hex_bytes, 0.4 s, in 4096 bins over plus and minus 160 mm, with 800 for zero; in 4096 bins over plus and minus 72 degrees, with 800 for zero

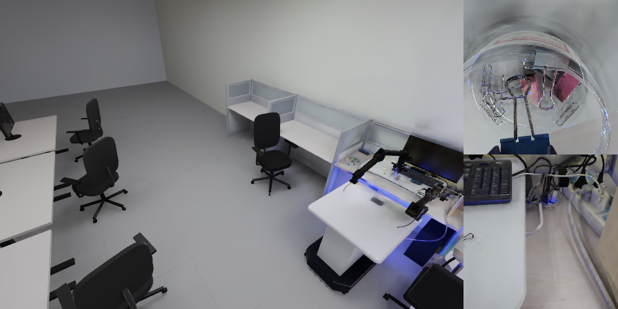R 1907 1382 1489, 81 34 49, 52 0 -86, 70. L 1803 1432 1879, 8 100 1, 27 -1 -96, 26. Camera 1573, 0 54 84, 100 0 0

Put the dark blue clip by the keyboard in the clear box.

8008008008008008003527DA7F491B7FE7FA80390E
